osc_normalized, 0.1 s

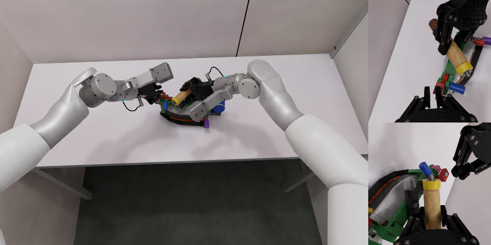R 637 -4 161, 31 72 -62, 44 47 76, 25. L 637 82 179, 51 -50 -70, -86 -36 -37, 9. Camera 147 -7 867, 47 1 -88, 0 -100 -1

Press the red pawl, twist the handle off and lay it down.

[-0.001, 0.000, 0.044, 0.000, 0.000, 0.000, 1.00, -0.035, 0.029, 0.072, 0.000, 0.000, 0.000, -0.10]
